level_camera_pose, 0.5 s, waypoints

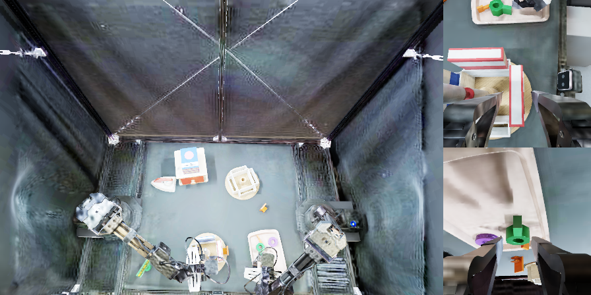R 195 1203 39, 9 77 63, -99 -1 15, 30. L -39 1136 16, 50 87 6, 10 2 -100, 37. Camera 1256, 2 90 44, 100 -2 0
R549801260509577563401499515030 L490784254550587506510502400037

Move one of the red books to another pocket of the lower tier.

L491784254550587506510502400000
